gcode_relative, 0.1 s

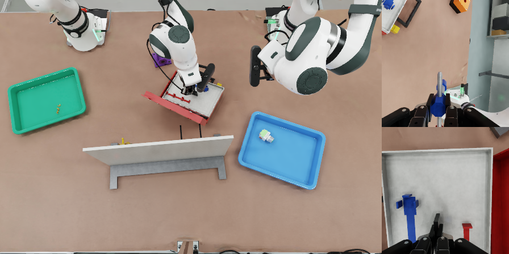R 337 30 68, 7 12 -99, 89 -46 1, 7. L 317 295 295, -71 -4 -70, -70 -4 71, 21. Camera 850 35 1043, -33 -1 -94, 0 100 -1

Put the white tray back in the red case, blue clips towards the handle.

T1 G91 G1 X-0.2 Y-2.6 Z-0.5 A-0.1 B0.1 C0.0 S0.0
T2 G91 G1 X0.0 Y0.0 Z0.0 A0.0 B0.0 C0.0 S0.3
